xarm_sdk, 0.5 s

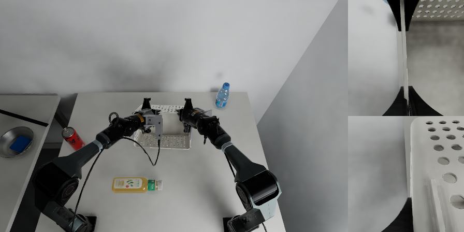R 431 -76 210, 70 43 -57, -63 1 -77, 3. L 425 23 216, 67 -50 -55, -63 1 -78, 3. Camera -99 -42 959, 56 -1 -83, 0 -100 2
right.set_servo_cartesian([431.4, -76.0, 210.5, -126.3, 15.9, -70.0])
right.set_gripper_position(26)
left.set_servo_cartesian([425.0, 22.9, 216.4, -125.3, -18.1, -114.4])
left.set_gripper_position(26)

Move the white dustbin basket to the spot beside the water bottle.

right.set_servo_cartesian([379.0, -73.1, 190.9, -101.5, 4.6, -62.7])
right.set_gripper_position(0)
left.set_servo_cartesian([373.8, 16.2, 192.7, -99.8, -4.4, -119.0])
left.set_gripper_position(0)
